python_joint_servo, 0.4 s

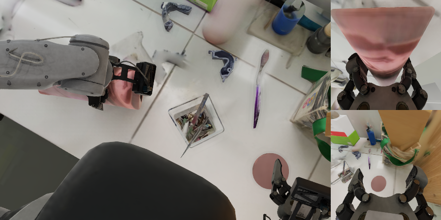R joints -128 -79 96 -135 -79 -6 16, 348 -239 164, 94 15 -30, 16 -99 0, 121. L joints 35 -34 -13 -114 39 -11 -75, 316 232 49, 7 3 -100, -93 -35 -8, 96. Camera 168 -11 1183, 14 8 -99, 48 -88 0
right.servo_j([-2.230, -1.384, 1.676, -2.355, -1.378, -0.096, 0.276])
right.gripper.move(0.121)
left.servo_j([0.609, -0.599, -0.227, -1.981, 0.674, -0.188, -1.315])
left.gripper.move(0.096)

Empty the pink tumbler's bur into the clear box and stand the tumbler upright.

left.servo_j([0.604, -0.586, -0.228, -2.008, 0.697, -0.199, -1.305])
left.gripper.move(0.072)
